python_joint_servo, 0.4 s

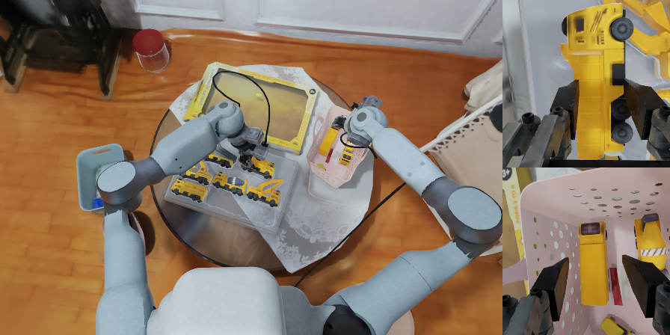R joints -134 -37 82 83 160 -19 42, 628 -364 146, 42 -1 -91, -48 -85 -21, 48. L joints -14 -75 58 -62 -12 20 74, 524 -61 75, -13 -30 -95, -91 41 0, 37. Camera 65 -37 1254, 36 0 -93, -2 -100 0
right.servo_j([-2.343, -0.640, 1.435, 1.453, 2.786, -0.335, 0.741])
right.gripper.move(0.048)
left.servo_j([-0.242, -1.309, 1.021, -1.085, -0.216, 0.342, 1.286])
left.gripper.move(0.037)

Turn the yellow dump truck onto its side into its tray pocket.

right.servo_j([-2.343, -0.640, 1.435, 1.452, 2.786, -0.335, 0.741])
left.servo_j([-0.246, -1.303, 1.031, -1.081, -0.228, 0.334, 1.283])
left.gripper.move(0.024)
